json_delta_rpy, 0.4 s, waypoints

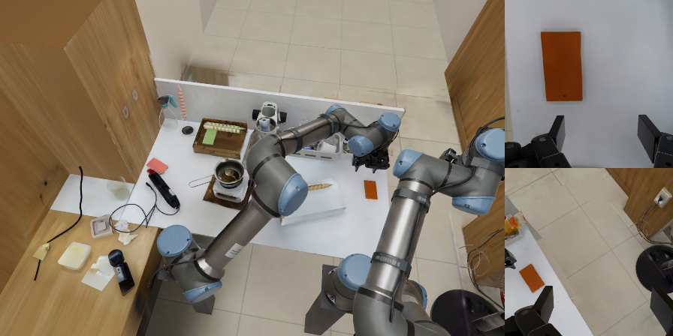R 286 -561 416, 40 -26 -88, -55 -84 0, 88. L 488 -364 87, 0 1 -100, -6 100 1, 68. Camera -382 -25 1265, 56 9 -82, 17 -99 0

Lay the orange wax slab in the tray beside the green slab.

{"right": {"position": {"x": 0.0, "y": 0.0, "z": -0.1}}, "left": {"position": {"x": -34.4, "y": -47.2, "z": -40.9}, "rotation": {"roll": 0.1, "pitch": 0.1, "yaw": 0.4}}}
